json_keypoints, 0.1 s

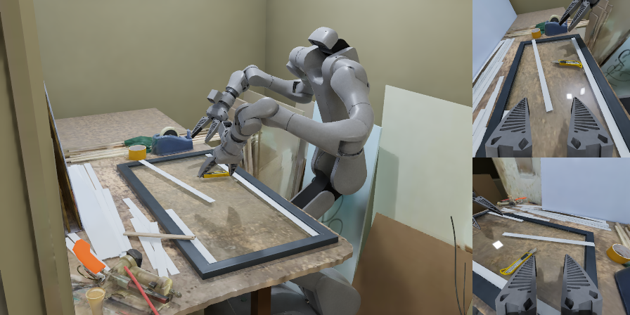R 400 -329 147, 69 38 -62, 49 -87 3, 73. L 452 44 124, 14 -61 -78, -99 -8 -11, 111. Camera 975 1684 816, -32 -88 -34, -94 35 0
{"right": {"points": [317.1, -374.5, 221.4, 377.1, -288.8, 146.3, 423.3, -369.9, 148.7]}, "left": {"points": [435.2, 117.3, 217.8, 386.8, 38.7, 117.1, 516.3, 48.8, 131.8]}}

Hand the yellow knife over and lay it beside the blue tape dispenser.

{"right": {"points": [329.9, -387.6, 224.1, 384.9, -302.2, 146.9, 432.1, -375.5, 148.6]}, "left": {"points": [443.3, 88.9, 225.1, 393.6, 24.0, 117.4, 515.7, 13.3, 139.5]}}
